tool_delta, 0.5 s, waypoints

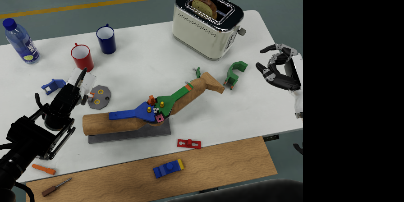R 257 489 370, -87 -45 22, 39 -32 86, 26, tips -59 125 175, -65 175 194, -64 126 142, -82 132 131, -102 138 120. L -224 795 449, 1 100 7, 26 -7 96, 22, tips 20 126 183, 21 185 193, 28 136 142, 50 141 136, 71 145 129. Camera 867, 0 89 46, 100 0 0

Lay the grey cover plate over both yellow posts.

R500500500500500500505t500501500 L505499520501500497506t500500500i500499500m500500500r500500500
